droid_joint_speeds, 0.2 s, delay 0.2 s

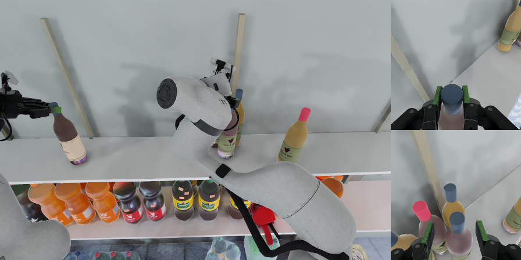R joints 20 19 31 -53 -72 85 74, 629 -107 311, 70 -54 -47, -63 -78 -4, 60. L joints -1 16 49 -65 -76 84 79, 637 529 281, 63 -63 -46, -71 -71 0, 29. Camera -22 17 710, 77 -1 -64, -2 -100 -1

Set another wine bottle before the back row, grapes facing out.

[-0.15, -0.40, -0.19, -0.46, 0.24, 0.37, -0.03, 0.30, -0.37, -0.32, -0.01, -0.31, 0.35, 0.36, -0.10, 1.00]
